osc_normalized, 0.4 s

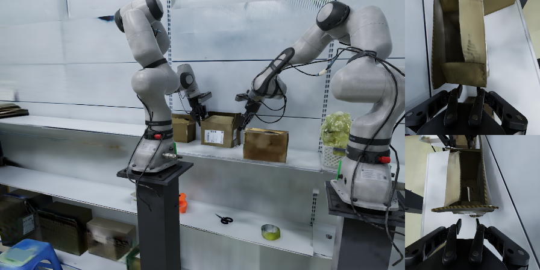R 459 134 115, 7 42 -91, 98 -17 -1, 42. L 482 380 122, 19 -25 -95, -95 17 -24, 42. Camera -943 -194 405, 90 36 -23, 37 -93 0

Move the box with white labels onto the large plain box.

[0.006, 0.105, -0.042, 0.000, 0.000, 0.000, 0.06, -0.008, -0.089, -0.042, 0.000, 0.000, 0.000, 0.06]
